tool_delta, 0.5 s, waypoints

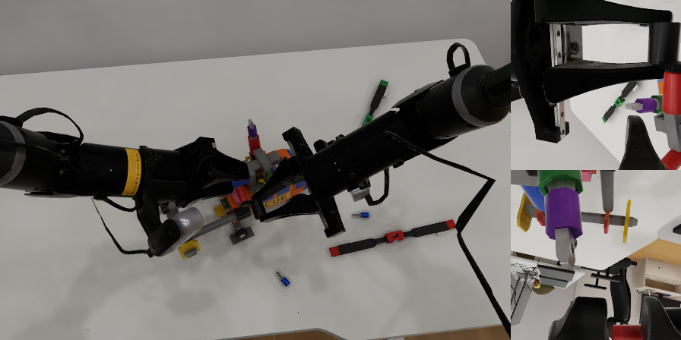R 16 534 265, -79 58 -20, 35 17 -92, 23. L -32 516 295, 82 53 23, -53 85 -4, 35. Camera 718, 0 86 51, 100 0 0

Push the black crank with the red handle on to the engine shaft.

R513489494507493496489 L522498500503509509499
